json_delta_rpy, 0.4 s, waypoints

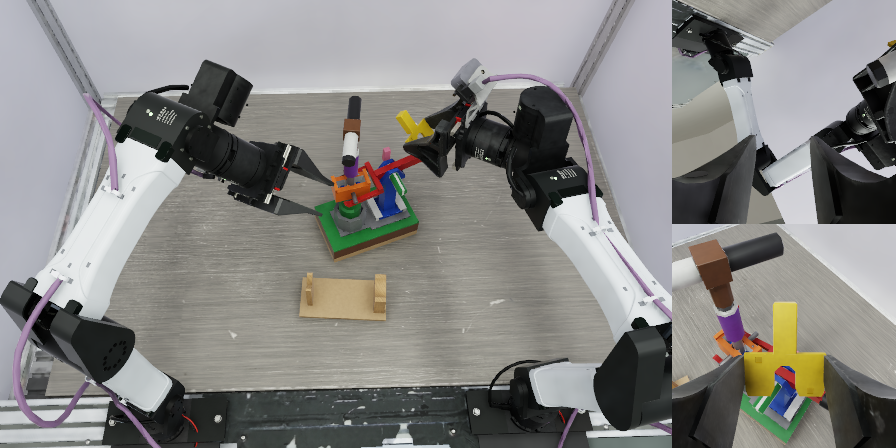R 363 -125 309, 59 79 -16, 81 -59 4, 55. L 233 39 334, 6 -67 -74, 81 -39 43, 39. Camera -182 16 959, 51 -1 -86, -3 -100 -1

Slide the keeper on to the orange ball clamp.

{"right": {"position": {"x": -124.8, "y": -9.0, "z": 8.7}, "rotation": {"roll": 4.3, "pitch": -21.1, "yaw": 8.8}, "grip": 0.51}, "left": {"position": {"x": -0.1, "y": 0.1, "z": 0.0}, "rotation": {"roll": -0.1, "pitch": 0.0, "yaw": 0.0}}}
